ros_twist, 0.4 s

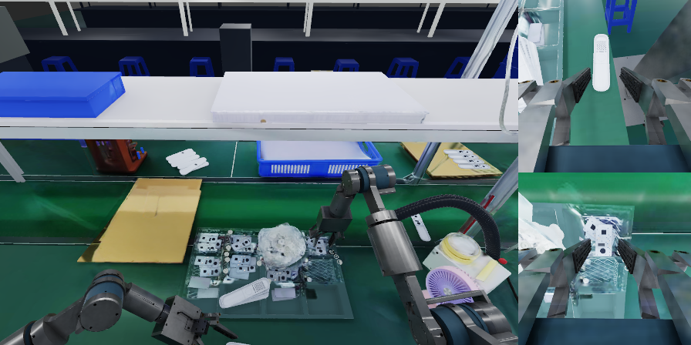R 557 -220 73, 21 -2 -98, -3 -100 1, 46. L 256 75 43, -10 -64 -76, -99 14 1, 52. Base. Camera 49 2 797, 78 0 -63, 0 -100 0

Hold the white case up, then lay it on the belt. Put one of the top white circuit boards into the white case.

right_twist: {linear: {x: 0.012, y: -0.001, z: -0.010}, angular: {x: 0.00, y: 0.00, z: 0.00}}
right_gripper: {position: 0.047}
left_twist: {linear: {x: 0.011, y: 0.001, z: -0.012}, angular: {x: -0.02, y: -0.03, z: 0.00}}
left_gripper: {position: 0.053}
cmd_vel: {linear: {x: 0.000, y: 0.000}, angular: {z: 0.000}}
